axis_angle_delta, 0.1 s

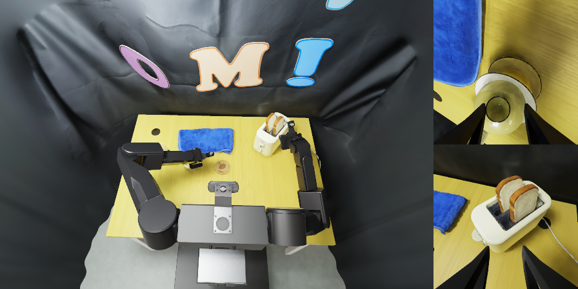R 498 -310 264, 76 20 -61, 25 -97 0, 37. L 447 168 87, 32 22 -92, -88 -28 -37, 45. Camera -177 4 1264, 53 2 -85, 2 -100 -1

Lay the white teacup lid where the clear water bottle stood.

right position: 0.0 0.0 0.0; rotation: 0.81 -0.44 -0.38 0.1; gripper: 3.7
left position: 0.9 0.2 -0.3; rotation: 0.32 -0.54 0.77 1.1; gripper: 4.6
